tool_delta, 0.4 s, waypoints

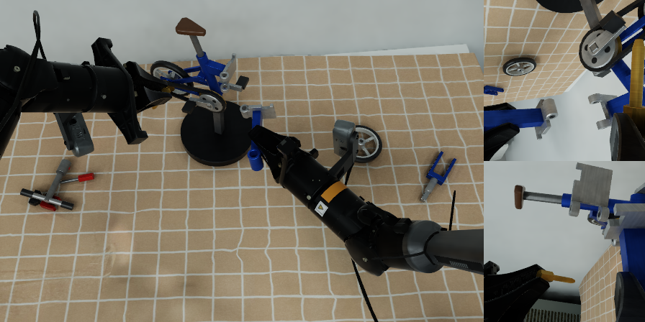R 27 596 368, -66 8 75, 21 97 8, 18. L -118 541 408, 58 67 46, -38 -28 88, 13. Camera 776, 0 88 48, 100 0 0

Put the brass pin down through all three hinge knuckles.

R499480526511489524482 L416516527507464470487
